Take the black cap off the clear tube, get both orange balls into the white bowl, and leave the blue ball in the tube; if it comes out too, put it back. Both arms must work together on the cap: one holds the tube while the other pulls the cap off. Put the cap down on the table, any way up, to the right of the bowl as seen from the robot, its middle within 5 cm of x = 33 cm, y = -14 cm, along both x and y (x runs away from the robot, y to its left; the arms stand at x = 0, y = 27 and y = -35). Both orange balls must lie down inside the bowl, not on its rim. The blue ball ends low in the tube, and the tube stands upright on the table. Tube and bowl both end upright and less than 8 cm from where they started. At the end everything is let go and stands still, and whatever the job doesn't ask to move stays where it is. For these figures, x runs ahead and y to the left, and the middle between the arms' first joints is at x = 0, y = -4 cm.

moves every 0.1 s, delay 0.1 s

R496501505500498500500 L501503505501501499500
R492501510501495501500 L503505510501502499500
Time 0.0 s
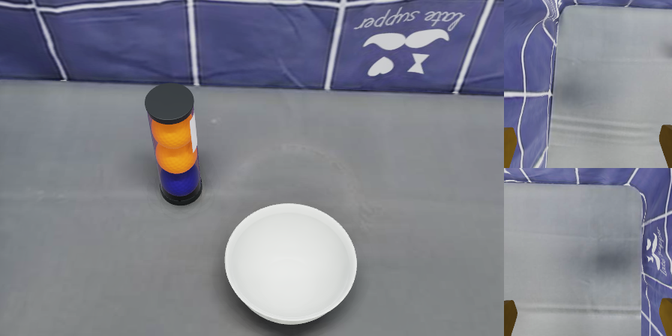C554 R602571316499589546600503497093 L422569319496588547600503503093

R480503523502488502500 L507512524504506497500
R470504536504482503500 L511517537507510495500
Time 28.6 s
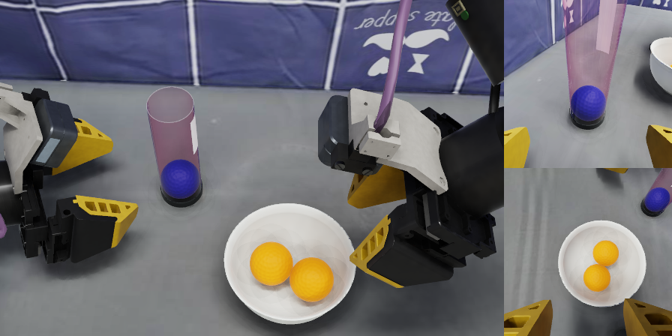C554 R521613318437577501508505600044 L471631343589528537539495408075

L494488505504497501500
L494487505505498501500
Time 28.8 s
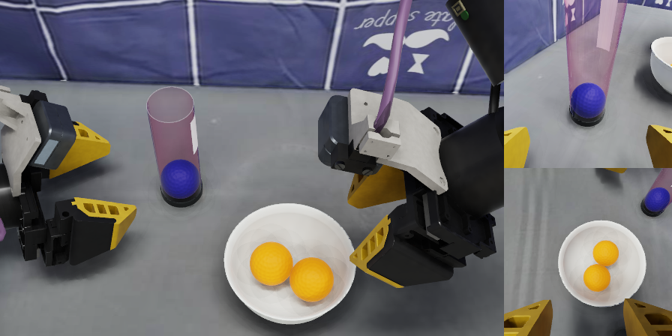C554 R521613318437577501508505600044 L470631343588529537540495408075

L495487504505498500500
L495487504505499500500
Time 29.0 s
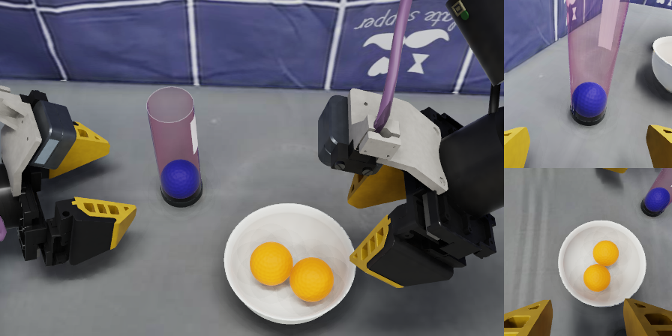C554 R521613318437577501508505600044 L470630343588529538541495409075

L496488504504499500500
L497492503503499500500
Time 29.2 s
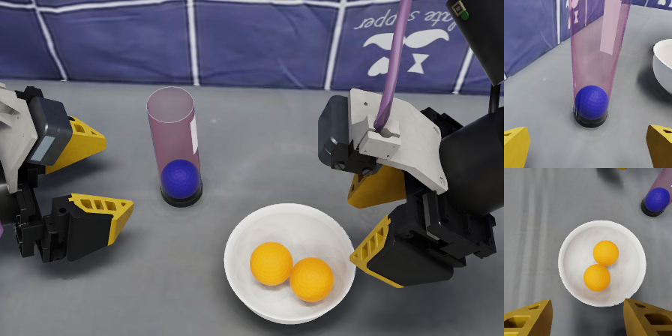C554 R521613318437577501508505600044 L469629343588528539541497409075

L499496502
hold
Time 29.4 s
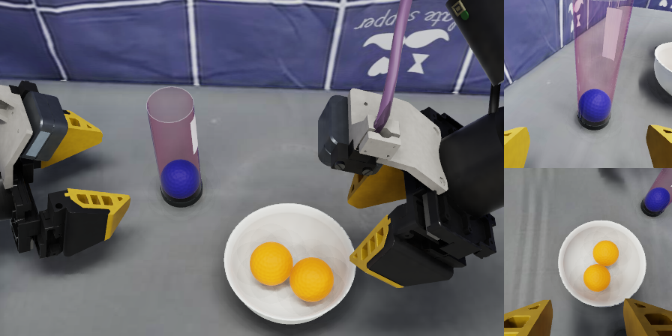C554 R521613318437577501508505600044 L469628344588528540542498409075

hold
hold
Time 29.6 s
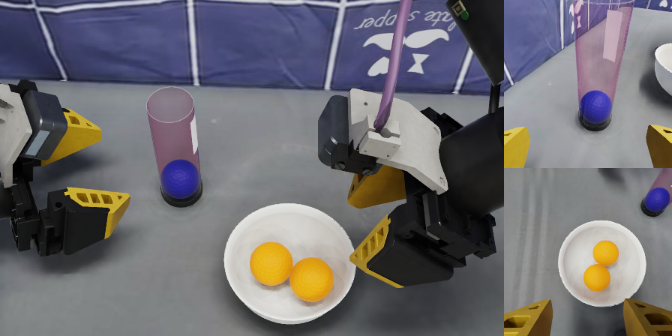C554 R521613318437577501508505600044 L469627344588527540542499409075

hold
hold
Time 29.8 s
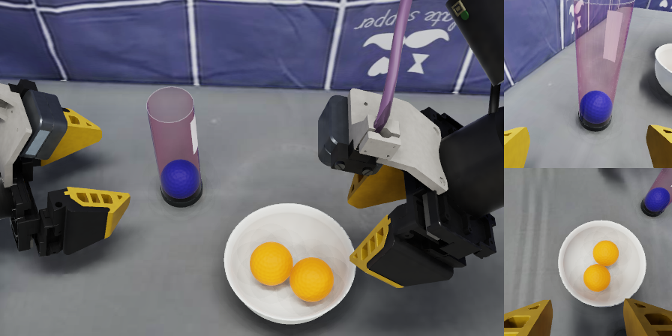C554 R521613318437577501508505600044 L469627344588527540542499409075

hold
hold
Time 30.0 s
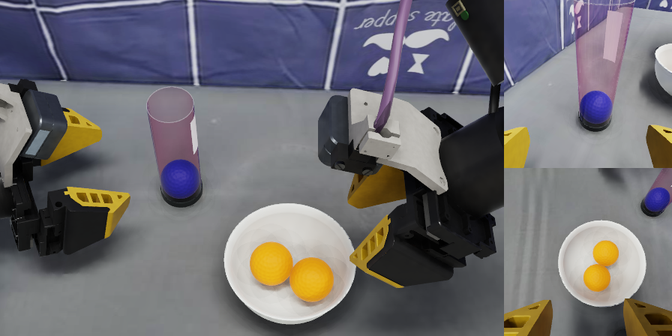C554 R521613318437577501508505600044 L469627344588527540542499409075

hold
hold
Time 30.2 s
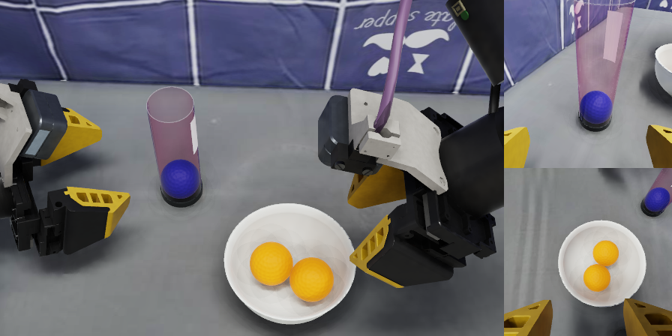C554 R521613318437577501508505600044 L469627344588527540542499409075

hold
hold
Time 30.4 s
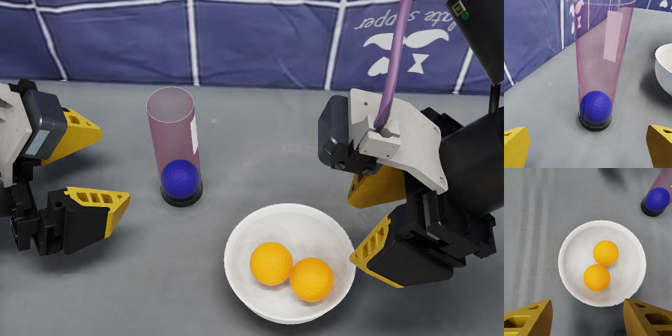C554 R521613318437577501508505600044 L469627344588527540542499409075

hold
hold
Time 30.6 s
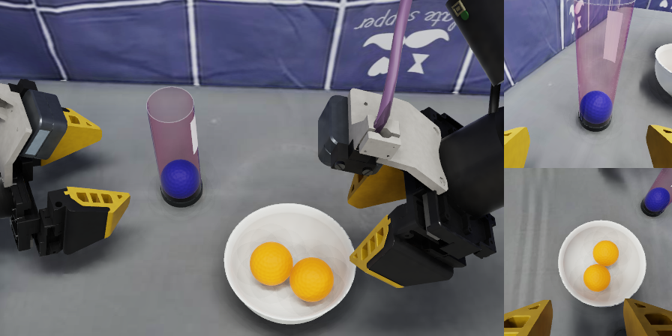C554 R521613318437577501508505600044 L469627344588527540542499409075

hold
hold
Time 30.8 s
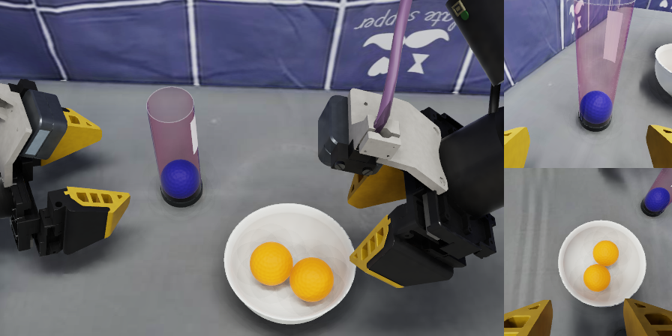C554 R521613318437577501508505600044 L469627344588527540542499409075

done
